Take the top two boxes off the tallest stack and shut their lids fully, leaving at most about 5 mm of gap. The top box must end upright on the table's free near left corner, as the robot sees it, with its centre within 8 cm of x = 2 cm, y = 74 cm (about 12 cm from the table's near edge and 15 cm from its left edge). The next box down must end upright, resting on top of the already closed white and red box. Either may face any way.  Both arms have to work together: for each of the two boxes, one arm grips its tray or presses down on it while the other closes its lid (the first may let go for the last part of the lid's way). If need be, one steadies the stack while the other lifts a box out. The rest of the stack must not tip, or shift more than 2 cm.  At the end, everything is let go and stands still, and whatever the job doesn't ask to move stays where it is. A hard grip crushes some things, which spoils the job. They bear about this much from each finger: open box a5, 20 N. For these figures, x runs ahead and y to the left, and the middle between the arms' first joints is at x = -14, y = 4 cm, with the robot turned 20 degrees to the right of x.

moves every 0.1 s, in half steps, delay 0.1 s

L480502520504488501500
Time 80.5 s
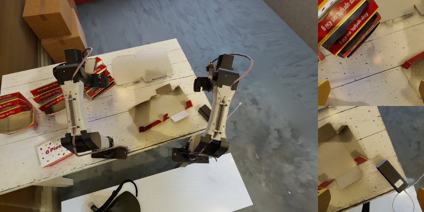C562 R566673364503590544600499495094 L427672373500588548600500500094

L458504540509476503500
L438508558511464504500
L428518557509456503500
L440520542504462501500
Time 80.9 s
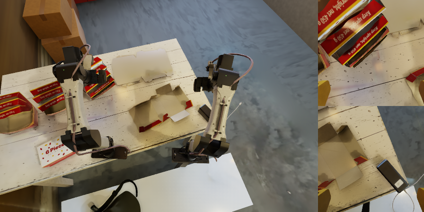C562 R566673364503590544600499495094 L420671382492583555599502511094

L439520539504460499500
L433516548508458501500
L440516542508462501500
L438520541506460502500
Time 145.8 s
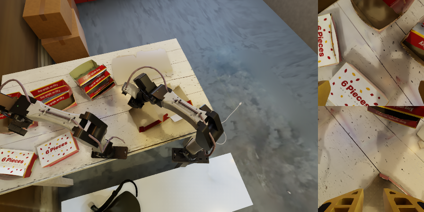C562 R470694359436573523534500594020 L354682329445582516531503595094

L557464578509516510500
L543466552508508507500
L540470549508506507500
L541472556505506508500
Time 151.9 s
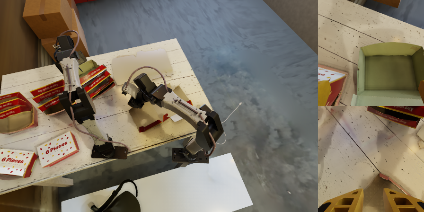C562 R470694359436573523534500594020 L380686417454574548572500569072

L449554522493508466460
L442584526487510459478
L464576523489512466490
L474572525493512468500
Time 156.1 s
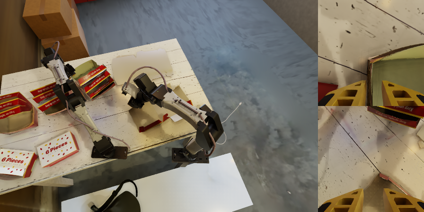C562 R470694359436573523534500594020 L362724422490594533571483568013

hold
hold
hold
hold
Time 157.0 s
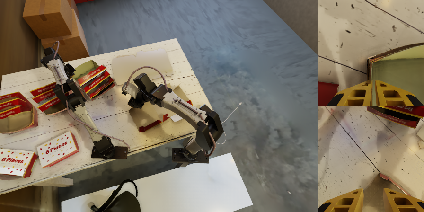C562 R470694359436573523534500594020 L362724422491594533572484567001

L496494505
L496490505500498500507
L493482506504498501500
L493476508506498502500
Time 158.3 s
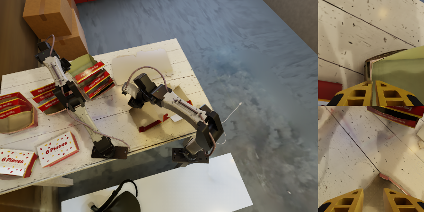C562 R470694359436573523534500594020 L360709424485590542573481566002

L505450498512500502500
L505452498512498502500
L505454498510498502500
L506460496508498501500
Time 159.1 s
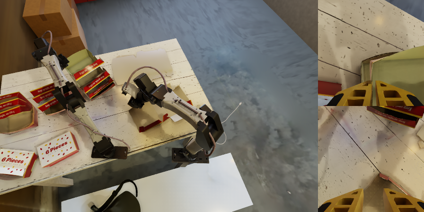C562 R470694359436573523534500594020 L361702423484587546573479565002

L500506500
L500506500
L500506500
L500506500
L500506500
L500506500
L500506500
L500506500
L500474500506502507500
L500444500512502513500
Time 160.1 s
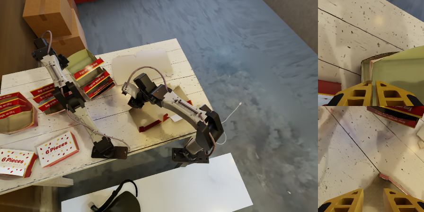C562 R470694359436573523534500594020 L361702423484587546572479565002

L500432500514502514500
L503404497518502520500
L505396498520504522500
L506394496520504522500
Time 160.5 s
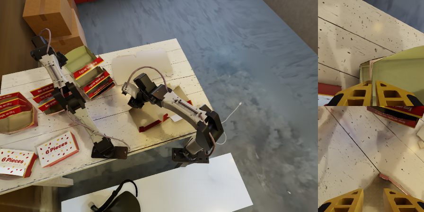C562 R470694359436573523534500594020 L361692423479581554574477564002

L506422496515504518500
L507428488510506519500
L510426474508508520500
L509418465507508522500
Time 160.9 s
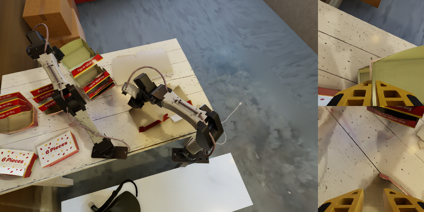C562 R470694359436573523534500594020 L362680422474576560576478561002

L505422446501510520500
L499434427494508517500
L492446416490508516500
L490458445495508515500
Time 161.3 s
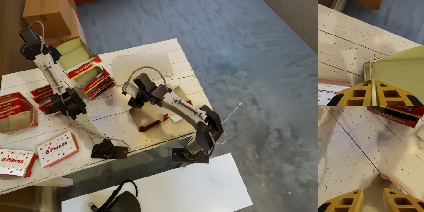C562 R470694359436573523534500594020 L363672413472575560579482559002

L495460445494510517500
L498466435490512516500
L496468418486514514500
L495472438489512513500
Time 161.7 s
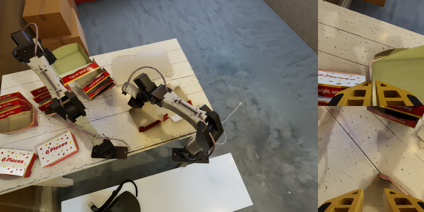C562 R470694359436573523534500594020 L361667400470578555581490558002

L494480440489514513500
L493486438488516515500
L488484421486518516500
L495484438490516516500
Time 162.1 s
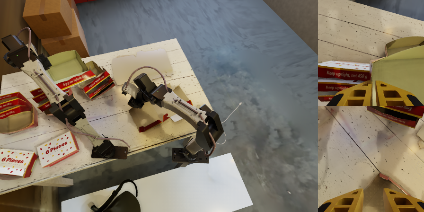C562 R470694359436573523534500594020 L359666389469580551583497556002

L493490442489518517500
L490502439488520517500
L481504425484520520500
L486500446488518517500
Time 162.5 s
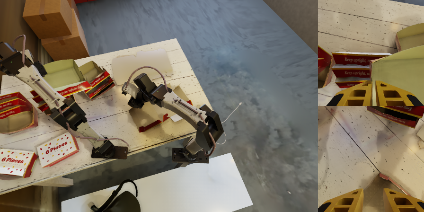C562 R470694359436573523534500594020 L357666377466581547585505552002

L485500448488520517500
L483506441487522519500
L476512425484524520500
L485506448488520517500
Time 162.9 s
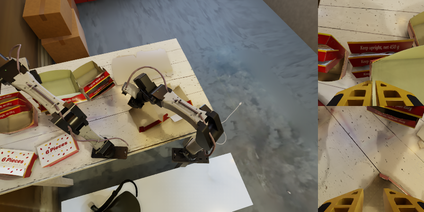C562 R470694359436573523534500594020 L354667366463582544587514546002

L488508451490524516500
L488514447488526515500
L484520428486526514500
L487512453491522514500
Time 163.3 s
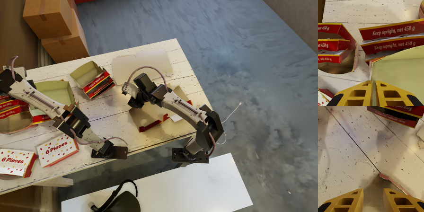C562 R470694359436573523534500594020 L351670354462583541589522539002

L493516455492526510500
L495522449492528505500
L492532433490528503500
L499524457493526502500
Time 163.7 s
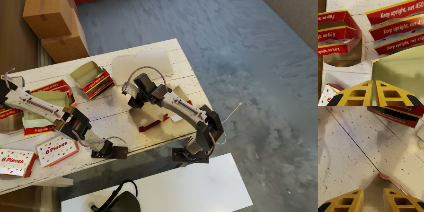C562 R470694359436573523534500594020 L349674344463584540591525532002

L504528461494528498500
L508536456496530494500
L505548440493530489500
L501540462496526492500
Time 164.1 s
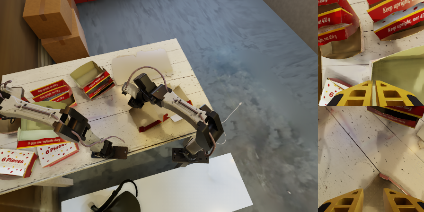C562 R470694359436573523534500594020 L350678333469586540595523524002

R481502489497494501500 L495552473496526488500
R462502476497490501500 L498570471496526482500
R446504467495486502500 L498586459494526475500
R451504476495490502500 L497566473496522482500
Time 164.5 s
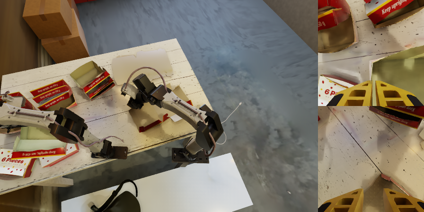C562 R467695356436574521530500595020 L350686326480590540598516515002

R443502475494490504500 L498568487497520480500
R431498468493486506500 L503574497496520475500
R419498460493482506500 L505588493495516468500
R416502457492482505500 L503598492493514466500
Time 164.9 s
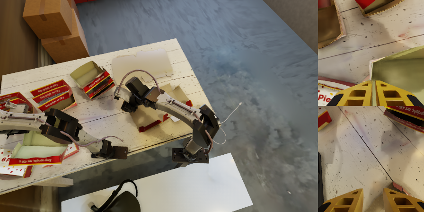C562 R458696351433573514523502597020 L350695324493592539600505508002

R416502457489482507500 L503598492491512467500
R418502457489482507500 L503592492492512469500
R418502455489482507500 L505576493493510474500
R422502457490484505500 L506560496495510479500
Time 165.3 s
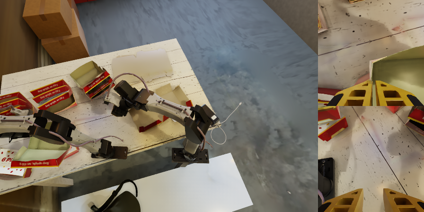C562 R446697345431572505514506599020 L350707323507593535599491505002

R430502459492486505500 L507548498495508483500
R440502465492488504500 L506542500497508486500
R459502479492492504500 L506536500498506489500
R464502483495492502500 L506536502498506489500
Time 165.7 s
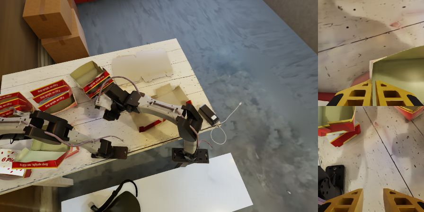C562 R437697340429571499507509599020 L350711322511593534599486504002

R466502483495492502500 L506534502497506490500
R464502481495492502500 L506534502497506490500
R467504479495492502500 L506534502497506490500
R470504483495494502500 L503534503499506491500
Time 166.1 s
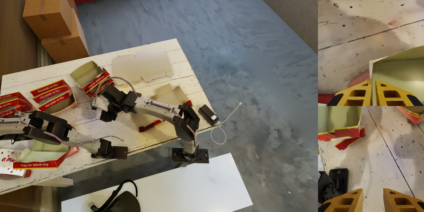C562 R434697338429570496504510599020 L351712322513593533599484504002

R469504485495494502500 L501534503499506491500
R469504485496494501500 L502532505499506491500
R469504485496494501500 L502532505499506491500
R477504487496496501500 L502528505499506491500
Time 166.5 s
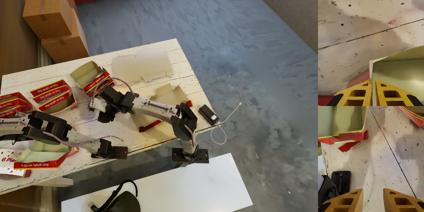C562 R431697337428569494502511599020 L351714322514593533599483504002

R483506489 L503528503498506493500
R486506491 L503526503498506493500
R486506493 L503524503500506494500
R486506493 L501522503500506494500
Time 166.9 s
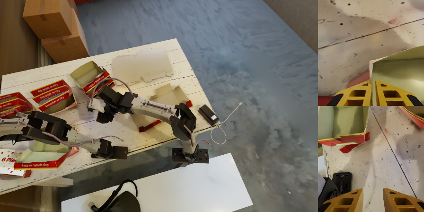C562 R430697336428569494502511599020 L351714322515593533598483504002

R488506493 L502522505500506494500
R492506493 L502518505499506496500
R495504496 L501512503
R497500497 L499504502
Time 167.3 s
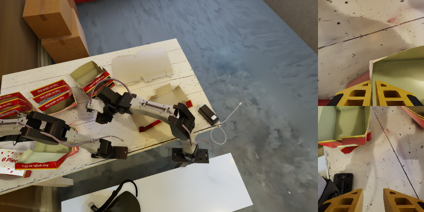C562 R429698336428569492501513599020 L351717322518593533598480503002

hold
hold
hold
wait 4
L500500500500500500519
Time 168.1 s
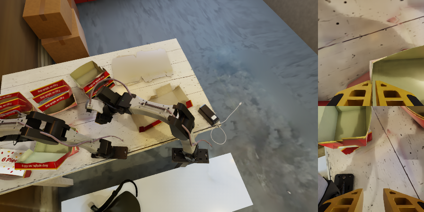C562 R429697335428569492501513599020 L351717322518593533598480502002

L500500500500500500519
L500498500500498500510
hold
hold
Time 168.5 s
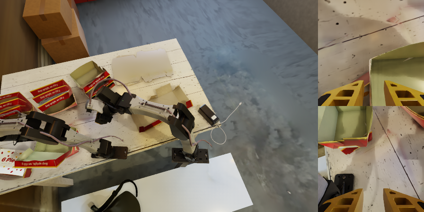C562 R429697335428569492501513599020 L351717322518593532598480501020

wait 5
L496482499500498506500
L492466497500498511500
L491442490501494520500
L487416484500490528500
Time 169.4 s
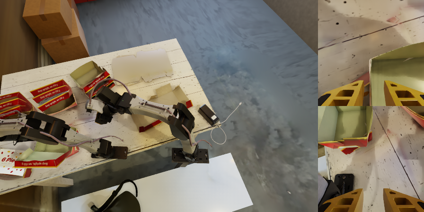C562 R429697335428569492501513599020 L351717322518593532598481501020

R474510495 L487392476502480535500
R448518490 L491384467501472537500
R444522490 L494400464502472530500
R437526492 L495410466503472527500
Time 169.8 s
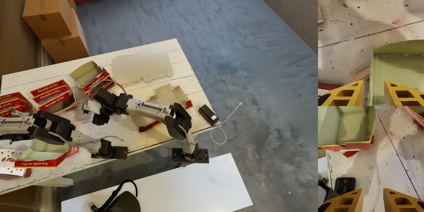C562 R422700333429570490499514599020 L350703319500594533599496511020

R431522496 L497414467504470523500
R427520495503506503500 L500414464504470523500
R424526492 L503412456504468523486
R423528495 L506416449504466523486
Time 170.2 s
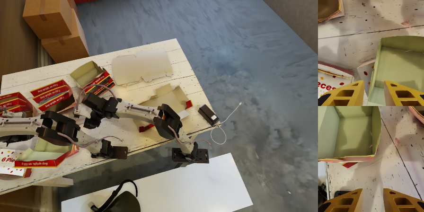C562 R410704330428569490498513599020 L350694314487594533597505524010

R425526496 L507424447503466520500
R435526498 L511434436504466518500
R441524498 L515444424503464516500
R451518499 L514452426503466514500
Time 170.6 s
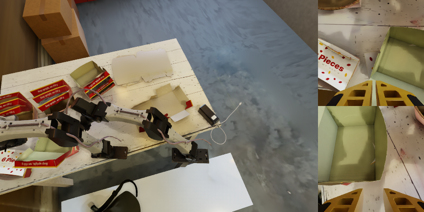C562 R398708328428569490499513599020 L351686304476592530591511541002

R471512504 L517460425504468512500
R488508509 L517466423502468511500
R496502511 L521470418503468510500
R498502510 L521472418503468510500
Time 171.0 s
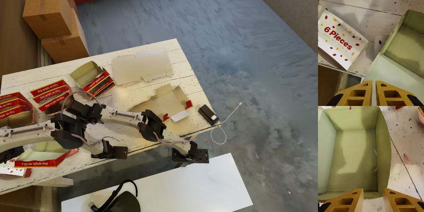C562 R395709327428569490499513599020 L353684290468592525581513557002

R498504510 L522474416503468510500
R500508511 L521474418503468510500
R499506508 L522484421502468505500
R500506506 L520494422504468501500
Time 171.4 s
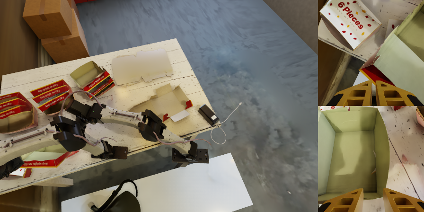C562 R394709328428569492500512599020 L356684276464591519570513570002

R501504504 L517500430504472499500
L511524453508480490500
L507540475510488484500
L507546488511494483500
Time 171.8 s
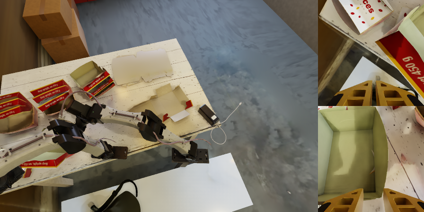C562 R394710328428569492501512599020 L358687268466592518562508578002

L510544491511494483500
L514532492507494486500
L514528492507494488500
L513528494505494487500
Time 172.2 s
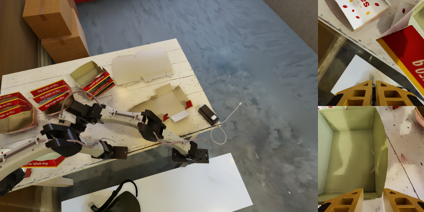C562 R394710328428569492501512599020 L358692268471593522562501578002

L513530494507496488500
L513530494507496488500
L512526496507496488500
L510524495504496489500
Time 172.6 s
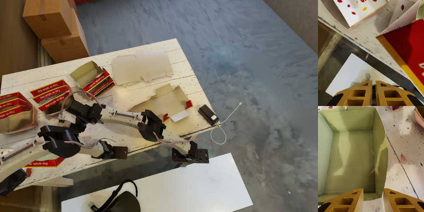C562 R394710328428569492501512599020 L358695268476594524562496579002

L510526495504496489500
L510522495503496491500
L508516496503498492500
L508510496
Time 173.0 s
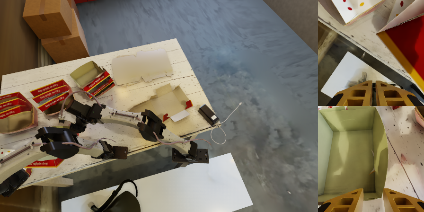C562 R394710328428569492501512599020 L359698268479594525561493579002

L508508496
L508506496
L508506496
L505506498
L503506497
L503504497
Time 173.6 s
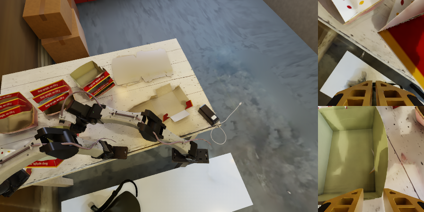C562 R394710328428569492501512599020 L359699268480595525561492579002

L503502497
R500496500
hold
hold
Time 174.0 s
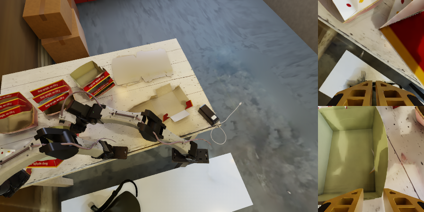C562 R394710328428569492501512599020 L359699267480595525560492579002

hold
R485508501
R472516500500498500500
R463522503
R466528500
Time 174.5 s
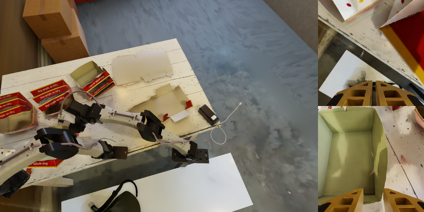C562 R392711329428569492501512599020 L359699267480595525560492579002

R474530497
R480522497
R483516494
R483512494
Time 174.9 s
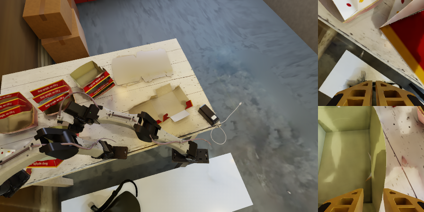C562 R390715329429570492501512599020 L359699267480595525560492579002

R484514492
R484518492
R486522491
R489524490
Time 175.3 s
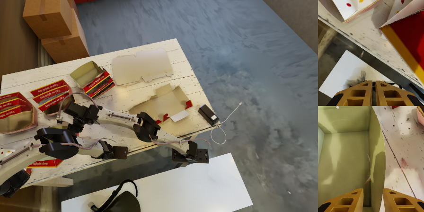C562 R388715330427568493501512599020 L359699267480595525560492579002

R493530489
R496532488498498495500
R496532488
R495532490
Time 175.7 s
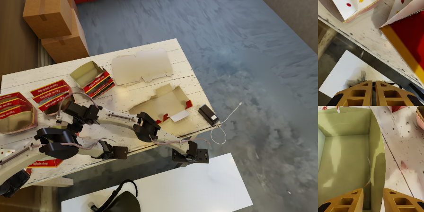C562 R388715329427568492501512599020 L359699267480595525560492579002

R497526490
R498514495
hold
R498492499
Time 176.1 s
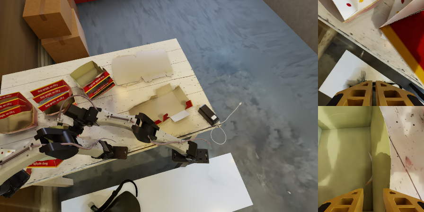C562 R388720328429570491500512599020 L359699267480595525560492579002

R498492499
R498492499
R498492499
R498492499
R498492499
R498492499
R500494500
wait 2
